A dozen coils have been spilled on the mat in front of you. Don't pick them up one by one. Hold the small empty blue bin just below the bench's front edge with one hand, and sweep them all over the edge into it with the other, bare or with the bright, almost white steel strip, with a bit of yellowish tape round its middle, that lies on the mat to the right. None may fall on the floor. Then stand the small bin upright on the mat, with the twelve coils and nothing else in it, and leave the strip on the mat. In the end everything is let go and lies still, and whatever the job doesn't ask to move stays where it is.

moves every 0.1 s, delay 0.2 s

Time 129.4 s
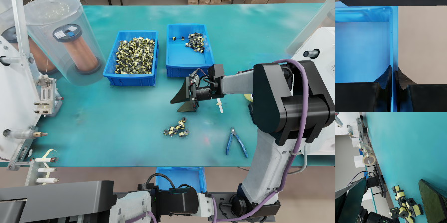C561 R505626329406534504534594507087 L517658242561579497500497400004

R496503491494497503500 L517489510504499493497
R496503491494498503500 L517489510504498493497
R496503491495498503500 L517489510504498493497
R496503491494498503500 L517489509504498493497
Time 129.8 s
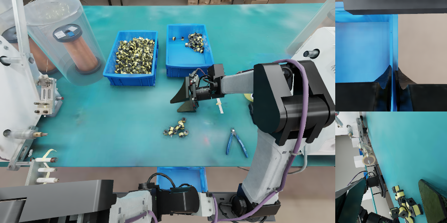C561 R505626329406534504534594507087 L518658242561579497499497400004

R496503491494497503500 L517489509504498493497
R496503491495497503500 L517489509504498493497
R496503491494498503500 L517489509504498493497
R496503491495498503500 L517489509504498493497
R496503491494497503500 L517490509504498494497
R496503491494497503500 L514491508504499494497
R496503491494498503500 L509494507503499496497
R496503491495498503500 L504497506503499498497
R496503491494498503500 L503497505
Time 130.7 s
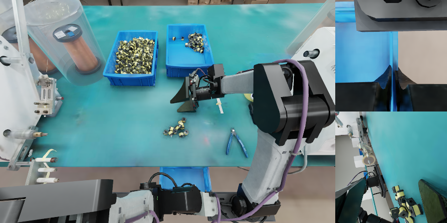C561 R505626329406534504534594507087 L522656243565576498499498400004

R496503491494498503500 L503498505
R496503491495497503500 L503498505
R496500481495497503500 L503498504
R496498471494498503500 L503498504
R496495457495498503500 L503497504
R496493450496498501500 L503498504
